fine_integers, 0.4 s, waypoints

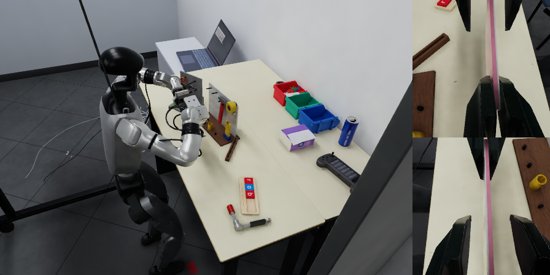R 262 -7 148, 7 68 -73, 100 -1 8, 33. L 261 55 131, 3 -86 -52, -100 1 -7, 4. Camera -80 -961 913, 30 71 -64, 92 -39 0
26229,-700,14826,-17811,-18291,-7940,3338,26116,5537,13114,15769,-16490,9636,380

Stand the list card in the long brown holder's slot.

26021,-692,14615,-17857,-18321,-7833,0,26067,5497,13133,15796,-16428,9696,0
